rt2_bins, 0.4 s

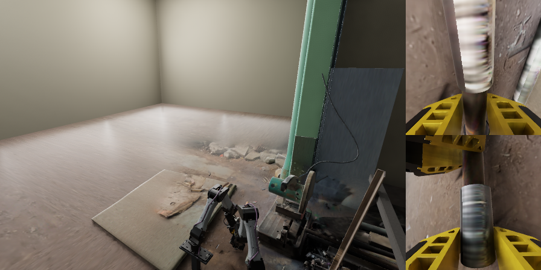R 295 67 35, 45 42 -79, 21 -91 -36, 35. L 394 99 32, 11 -45 -89, 25 -85 47, 25. Camera -830 -450 1262, 77 55 -31, 58 -81 0

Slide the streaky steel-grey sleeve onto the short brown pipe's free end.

0 132 130 124 129 122 129 200 129 129 126 129 124 129 222
